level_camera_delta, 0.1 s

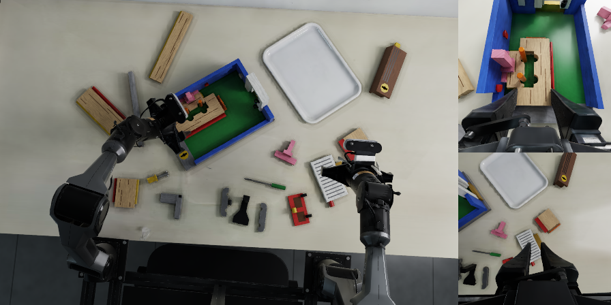R 303 1159 133, 3 92 40, 100 0 -9, 20. L -136 1275 263, 46 85 26, 50 0 -86, 64. Camera 1315, 0 99 14, 100 0 0

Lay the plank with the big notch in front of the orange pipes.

R500500500500500500499 L500500500500500500513
